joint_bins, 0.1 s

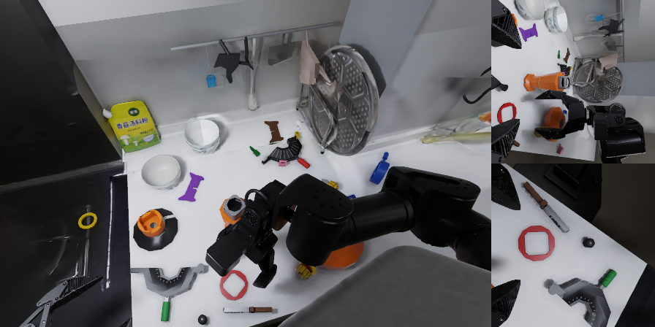R joints -63 -25 77 -126 10 62 82, 297 57 86, -16 30 -94, 85 53 2, 92. L joints 30 18 53 -139 25 32 -88, 281 280 224, 48 -84 -27, -87 -49 -1, 92. Camera 143 81 766, 54 -15 -83, -26 -97 0

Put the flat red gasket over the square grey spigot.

126 131 132 131 129 128 128 255 128 128 128 128 128 128 128 255
